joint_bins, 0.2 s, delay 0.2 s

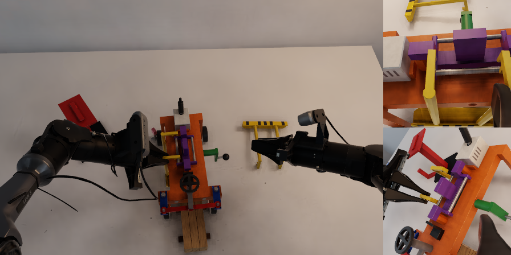R joints -3 93 -51 88 61 -77, 369 -128 184, 42 82 -38, 49 -56 -67, 22. L joints -11 102 -68 -61 57 116, 364 79 142, 15 -76 -63, -99 -8 -14, 8. Camera 15 26 813, 54 -2 -84, -3 -100 0

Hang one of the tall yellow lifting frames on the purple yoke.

128 128 128 128 128 128 57 128 128 128 128 128 128 0
